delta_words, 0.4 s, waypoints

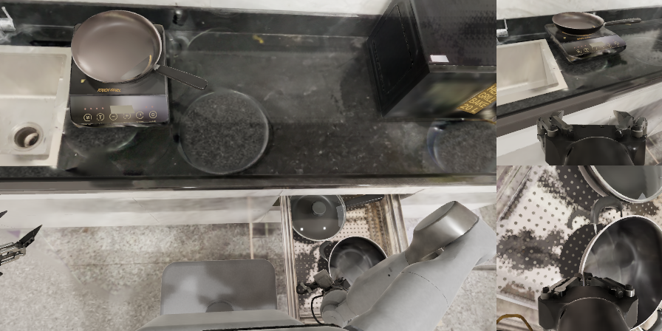R 407 1141 -19, 31 93 21, 77 -38 52, 2. L -445 753 121, 29 61 74, 94 -3 -34, 88. Camera 846, 8 94 33, 100 -9 0

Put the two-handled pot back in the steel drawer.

R right 1 near 7 tipnear 1 close 2
